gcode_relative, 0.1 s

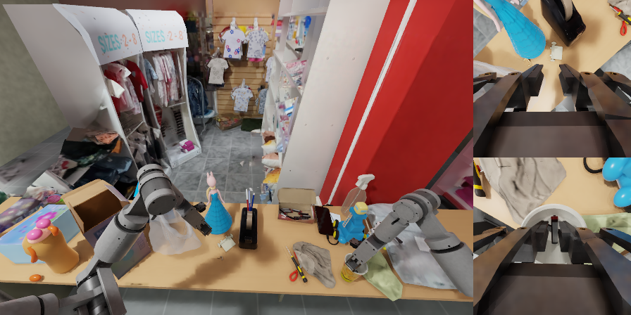R 444 -428 70, 6 3 -100, 49 -87 0, 16. L 522 116 196, 25 -23 -94, -71 -71 -1, 26. Base. Camera 101 1 814, 81 0 -58, 0 -100 0

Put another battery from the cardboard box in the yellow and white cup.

T1 G91 G1 X0.7 Y0.1 Z1.3 A0.0 B0.0 C0.0 S27.0
T2 G91 G1 X0.0 Y0.0 Z0.0 A0.0 B0.0 C0.0 S28.3
